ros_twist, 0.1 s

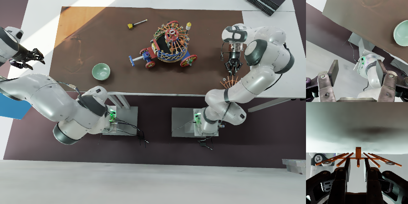R 306 -579 38, -88 -3 -48, 4 -100 -2, 26. L 168 651 368, 1 -1 -100, 51 -86 1, 66. Camera -219 11 1142, 25 1 -97, 3 -100 0

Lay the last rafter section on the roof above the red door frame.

right_twist: {linear: {x: -0.028, y: -0.004, z: -0.013}, angular: {x: 0.00, y: 0.00, z: 0.00}}
right_gripper: {position: 0.026}
left_twist: {linear: {x: 0.000, y: 0.000, z: 0.000}, angular: {x: 0.00, y: 0.00, z: 0.00}}
left_gripper: {position: 0.066}
